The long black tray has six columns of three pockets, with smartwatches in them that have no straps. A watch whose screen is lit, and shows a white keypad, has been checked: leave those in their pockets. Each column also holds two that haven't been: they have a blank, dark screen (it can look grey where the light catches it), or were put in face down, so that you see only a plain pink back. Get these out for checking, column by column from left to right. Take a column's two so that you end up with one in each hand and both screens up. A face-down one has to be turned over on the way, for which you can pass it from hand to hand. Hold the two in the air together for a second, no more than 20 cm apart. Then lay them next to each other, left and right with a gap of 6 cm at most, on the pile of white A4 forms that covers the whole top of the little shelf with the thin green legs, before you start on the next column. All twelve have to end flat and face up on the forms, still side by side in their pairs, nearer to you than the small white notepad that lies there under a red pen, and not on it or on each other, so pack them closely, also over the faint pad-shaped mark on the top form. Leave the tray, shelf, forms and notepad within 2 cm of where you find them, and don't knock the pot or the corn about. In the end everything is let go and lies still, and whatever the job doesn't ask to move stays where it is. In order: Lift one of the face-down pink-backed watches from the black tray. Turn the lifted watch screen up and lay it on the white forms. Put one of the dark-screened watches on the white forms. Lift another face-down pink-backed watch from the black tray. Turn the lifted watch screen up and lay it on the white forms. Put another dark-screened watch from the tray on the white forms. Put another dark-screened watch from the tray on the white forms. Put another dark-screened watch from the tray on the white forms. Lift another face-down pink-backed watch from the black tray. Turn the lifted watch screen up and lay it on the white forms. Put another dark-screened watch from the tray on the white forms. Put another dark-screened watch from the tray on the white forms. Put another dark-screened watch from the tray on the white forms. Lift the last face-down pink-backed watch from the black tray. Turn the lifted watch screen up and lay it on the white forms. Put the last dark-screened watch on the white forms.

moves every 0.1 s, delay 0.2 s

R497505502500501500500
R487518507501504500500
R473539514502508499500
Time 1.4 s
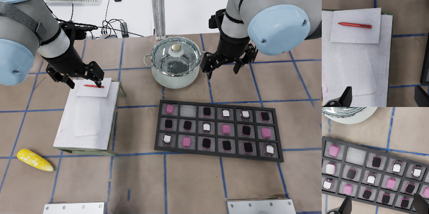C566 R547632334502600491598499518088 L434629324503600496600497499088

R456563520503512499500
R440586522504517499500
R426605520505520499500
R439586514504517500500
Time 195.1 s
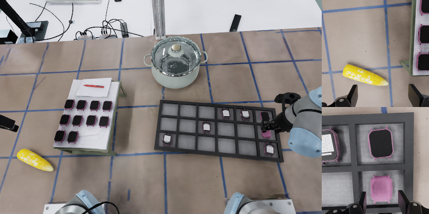C566 R610695304500600500599500488049 L366642292503600499600497494075

L590521497485508467500
L604516493482508462500
L615510488478508459500
L622500484475506456500
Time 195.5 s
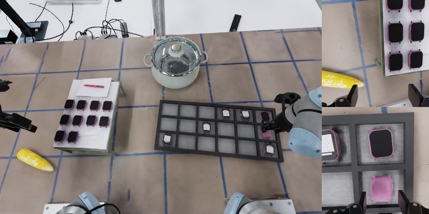C566 R610695304500600501599500488049 L382647292524597489596475489075

L626489481471505455500
L627477479467502455500
L625465479463500456500
L620456482460498458500
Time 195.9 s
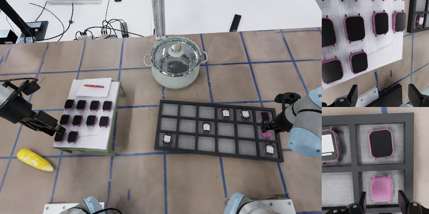C566 R610695304500600500599500488049 L411649289554578469580441492075

L614448487457496461500
L606444494455494465500
L598443502453492469500
L591446509452491475500
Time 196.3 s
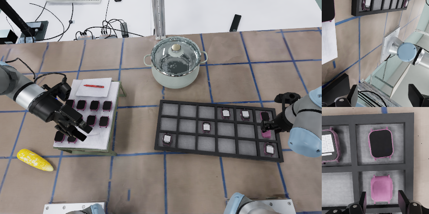C566 R610695304500600500599500488049 L441639284577541451554417516075

L584451516451491480500
L577459522452491485500
L571467526454492490500
L565476528457493494500
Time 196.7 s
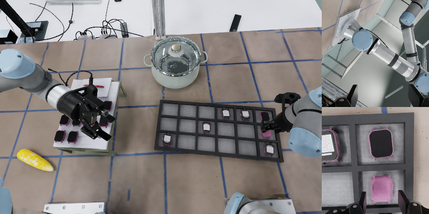C566 R610695304500600500599500488049 L463626285585501448532420551075

L559484527460494498500
L552491525465495500500
L544497522470496502500
L536500518476497502500
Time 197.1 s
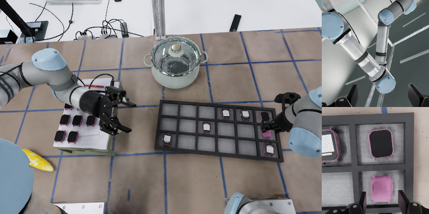C566 R610695304500600500599500488049 L479619292588477458523442578075

L526501513483498502500
L517501508489499501500
L510501505494499501500
L505501502497500500500
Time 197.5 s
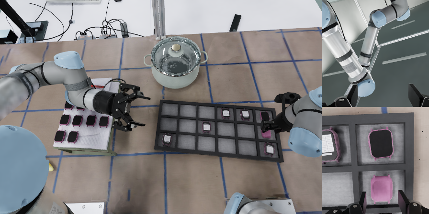C566 R610695304500600500599500488049 L488618296589470466521460589075

L503501501
hold
hold
hold
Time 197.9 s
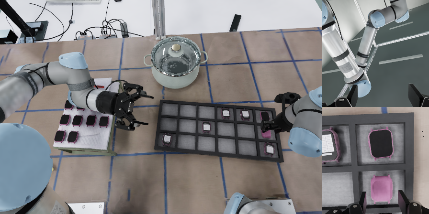C566 R610695304500600500599500488049 L490619297589469467521464591075

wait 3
R501504501
R501508501
R501513501
R501517500
R501518500
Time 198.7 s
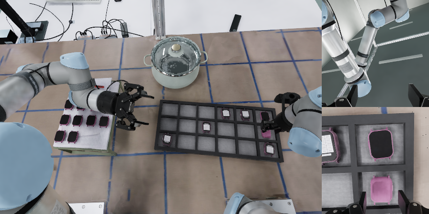C566 R610696304500600501599500488049 L490619297589469467521464591075

R500518500
R500514500
R500510500
R500507499
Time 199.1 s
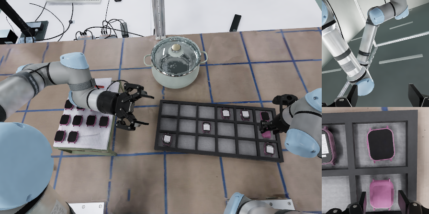C566 R610700304500600501599500488049 L490619297589469467521464591075

R500504499
R500502499499500500470
R500501500499500500470
R500501500499500500470
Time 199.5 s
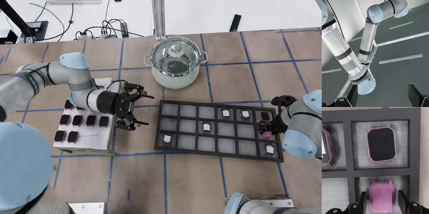C566 R610702304500600501599500488049 L490619297589469467521464591075

hold
R500499500500500500481
R500499500500500500481
R500491500500500500481
